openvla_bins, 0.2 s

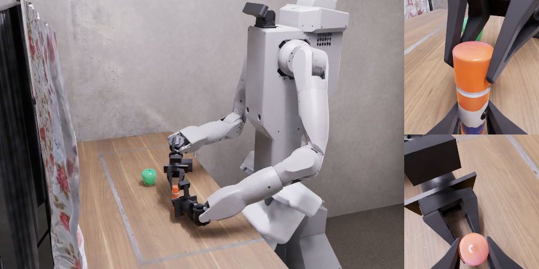R -110 221 1778, 2 85 -52, -100 -1 -5, 26. L -108 277 1791, -50 -12 86, 86 -17 48, 26. Camera 918, 0 -94 -34

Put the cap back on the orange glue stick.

127 119 123 129 128 128 0 128 128 128 128 128 128 0
